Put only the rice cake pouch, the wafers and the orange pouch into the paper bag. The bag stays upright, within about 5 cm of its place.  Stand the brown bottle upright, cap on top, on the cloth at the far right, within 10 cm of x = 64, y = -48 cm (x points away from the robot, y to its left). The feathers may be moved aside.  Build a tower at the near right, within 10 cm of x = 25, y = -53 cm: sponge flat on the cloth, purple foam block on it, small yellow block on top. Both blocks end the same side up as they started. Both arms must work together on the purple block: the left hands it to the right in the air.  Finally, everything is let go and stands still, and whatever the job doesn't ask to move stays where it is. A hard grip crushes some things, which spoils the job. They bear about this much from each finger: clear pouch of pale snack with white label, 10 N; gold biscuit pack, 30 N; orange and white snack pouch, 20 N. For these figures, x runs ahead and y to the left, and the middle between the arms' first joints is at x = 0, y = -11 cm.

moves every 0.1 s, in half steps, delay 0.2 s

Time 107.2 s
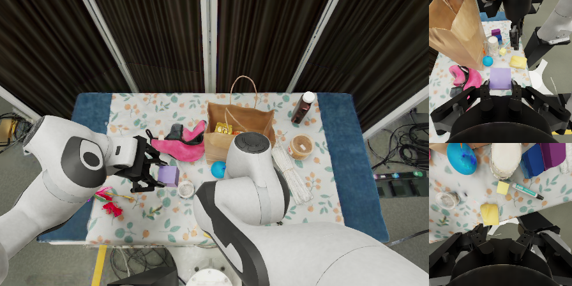C567 R510692273494595471595496468085e547552209 L458671299556583499497501400045e427552202

R475518518496504510500 L498484470493500502490
R478512518498504511500 L499486469494500503490
R481512515498504511500 L498486470494500503490
R483514512497502509500 L498486476
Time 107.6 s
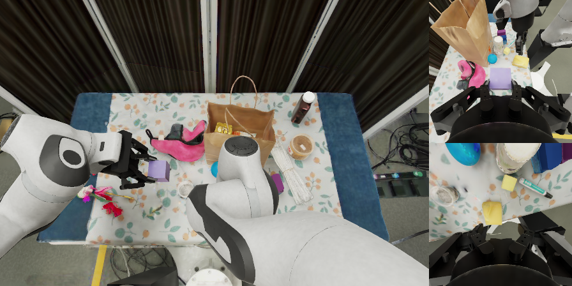C567 R507695272494595468595496469085e546553215 L454668300557582502502501400045e426552198

R492514509497500506500 L498488482
R495510506 L497492486
R497506503 L495498490
L497502494
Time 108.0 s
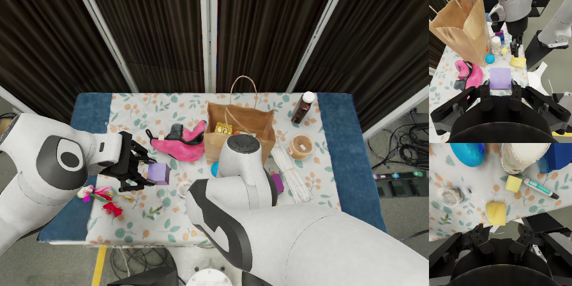C567 R505697273490594468595499468085e545553217 L454666298556583500502499400045e426552196

hold
R500494497 L500504503
R500494497 L500502506
R501494496 L500502506
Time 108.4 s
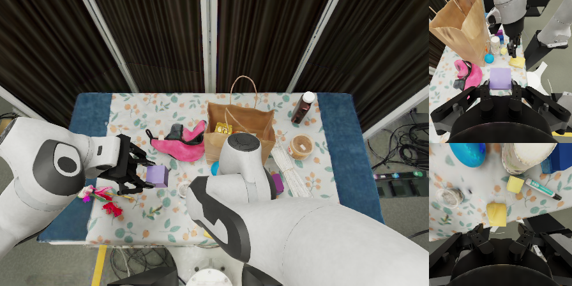C567 R504698274489594467595500468085e545553220 L454666296556583501503499400045e427553193

R503494497 L500502506
R503494497 L500502506
R503494497 L500502506
R503494497 L500502506
R503494497 L500502506
R503496497 L500502506
R503496497 L500502506
R504498496 L500502506
R504500493 L500502506
R504502493 L499504504
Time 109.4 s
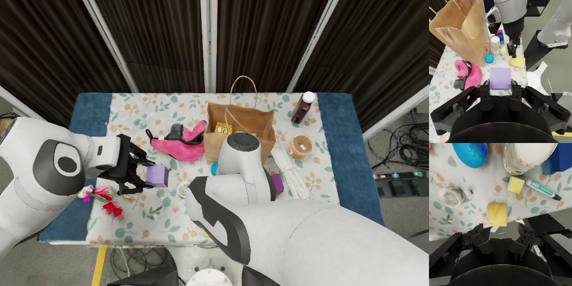C567 R504697274489594468595500468085e545553219 L454665296556583501502499400045e427553193

R503502494 L500504503
L500504503
hold
hold
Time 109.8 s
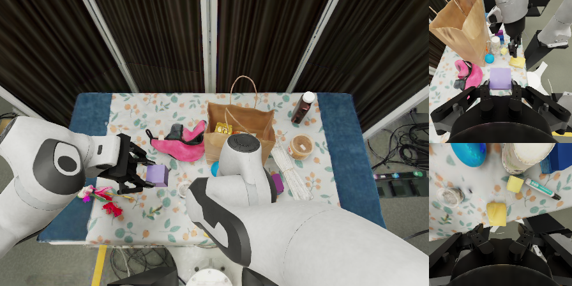C567 R504697274489594467595500468085e545553218 L454665297556583501502499400045e427553194

hold
hold
hold
hold
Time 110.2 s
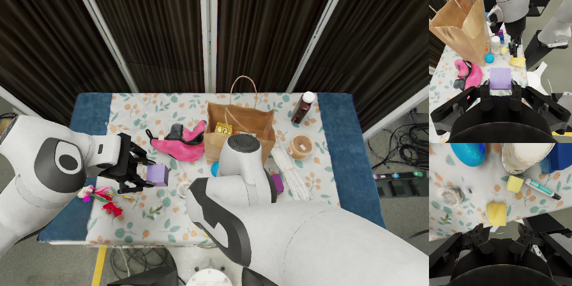C567 R504697273489594467595500468085e545553219 L454666297556583500502499400045e427552194

R481526496500498500500
R461554491499494499500
R460574484499494499500
R463590482499494499500
R474588481
R484578485
R488566489
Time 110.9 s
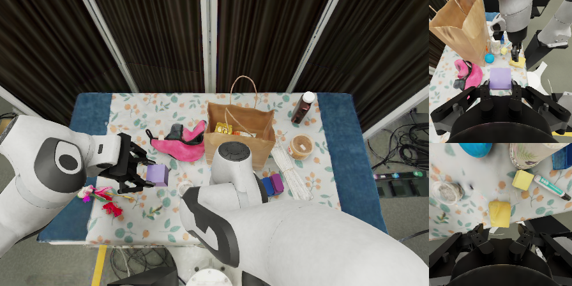C567 R500703271491594468596500472085e543554223 L454666297556583500502499400045e427552194

R488556492
R490552493
R491552492
R495554490
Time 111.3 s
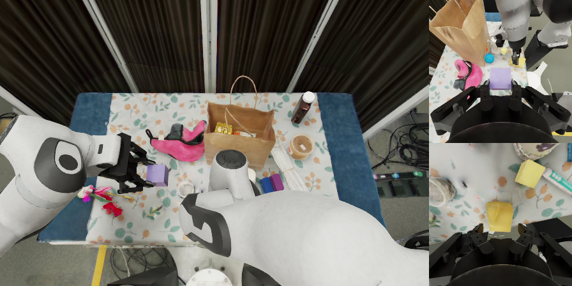C567 R500710269491594468596499472085e540556230 L454666297556583500502499400045e427552194

R498556487
R497548492
R494538495
R493530499
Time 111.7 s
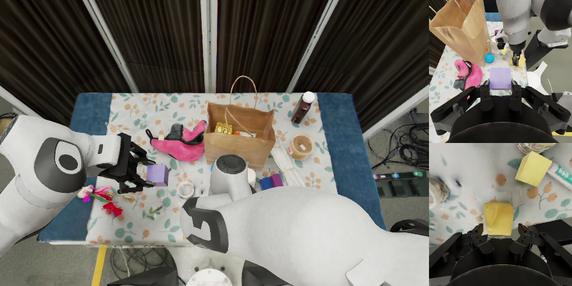C567 R500714267491594468596499471085e539558233 L454666297556583500502499400045e427552194

R492524500
R490522502
R492522503
R493522502499498501460
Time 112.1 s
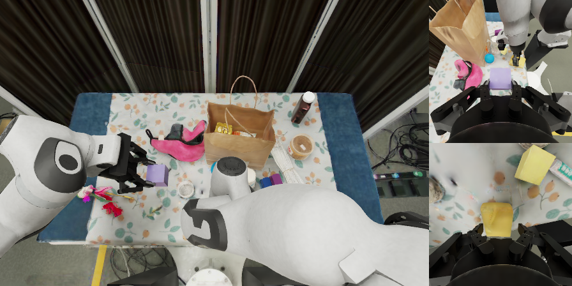C567 R501716267491594467596499471085e539558235 L454666297556583500502499400045e427552194

R493518502499498501460
R493510504499500501460
R496504507499500501473
R496500507499500501484
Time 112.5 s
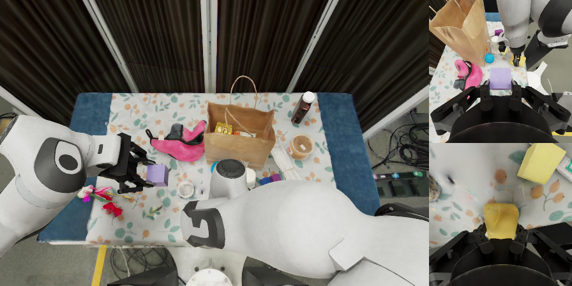C567 R500718266491594467596499472062e538560237 L454666297556583500502499400045e427552194

R497500506499500501484
R497500506499500501484
R499500504
hold
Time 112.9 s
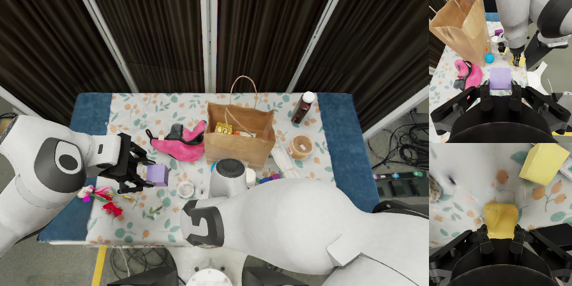C567 R500718266491594467596500472057e538560238 L454666297556583500502499400045e427552194

hold
hold
hold
hold
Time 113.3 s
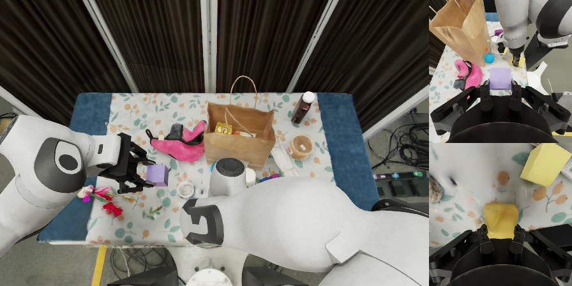C567 R499719267491594467596500472057e538560238 L454666297556583500502499400045e427552194

R514468508
R525438518497498500490
R559408519494496500490
R590384518497494500490
R633376512499492499490 L531498496
R666380504500488497490 L562496492
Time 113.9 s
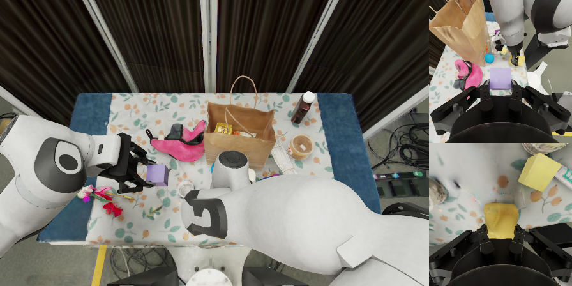C567 R501714269489592463596501473057e540559236 L454666297556583500502499400045e427552194

R688396495500486494490 L589494490
R699414486501486493490 L603494486
R699434480503488491490 L606492483
R695450479503488491490 L603490484
